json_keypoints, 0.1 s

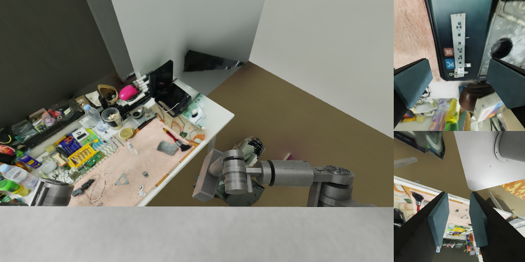R 305 -10 185, 9 29 -95, -95 31 1, 25. L 158 648 72, 9 8 -99, -73 69 -1, 73. Base. Camera 72 1 875, 56 0 -83, 0 -100 1
{"right": {"points": [294.9, -45.2, 299.0, 326.8, -16.9, 184.5, 283.6, -3.0, 184.9]}, "left": {"points": [147.4, 637.7, 191.4, 124.2, 679.4, 71.9, 191.4, 615.7, 72.5]}, "base": [0.0, 0.0, 0.000]}

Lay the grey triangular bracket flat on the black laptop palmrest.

{"right": {"points": [294.7, -45.2, 298.9, 327.1, -17.1, 184.5, 283.1, -2.8, 184.9]}, "left": {"points": [147.2, 638.2, 200.9, 123.4, 680.9, 81.7, 191.0, 616.3, 81.7]}}
